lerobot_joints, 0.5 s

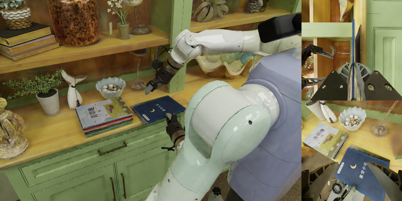R joints -5 -62 -3 -86 131 40 -45, 563 34 135, 43 33 -84, 42 -90 -14, 78. L joints 87 -67 -31 -89 58 39 23, 481 1 24, 98 -22 -1, -1 0 -100, 4. Camera -216 481 677, 72 -41 -56, -49 -87 0
{"right_j1.pos": -4.7, "right_j2.pos": -61.9, "right_j3.pos": -2.6, "right_j4.pos": -85.8, "right_j5.pos": 131.2, "right_j6.pos": 39.8, "right_j7.pos": -44.8, "right_grip.pos": 100, "left_j1.pos": 86.9, "left_j2.pos": -67.0, "left_j3.pos": -30.9, "left_j4.pos": -88.9, "left_j5.pos": 58.1, "left_j6.pos": 39.5, "left_j7.pos": 22.6, "left_grip.pos": 5}

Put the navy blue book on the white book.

{"right_j1.pos": -4.7, "right_j2.pos": -61.8, "right_j3.pos": -2.6, "right_j4.pos": -85.9, "right_j5.pos": 131.2, "right_j6.pos": 39.8, "right_j7.pos": -44.8, "right_grip.pos": 100, "left_j1.pos": 87.4, "left_j2.pos": -67.4, "left_j3.pos": -31.8, "left_j4.pos": -89.0, "left_j5.pos": 59.0, "left_j6.pos": 38.9, "left_j7.pos": 22.5, "left_grip.pos": 0}
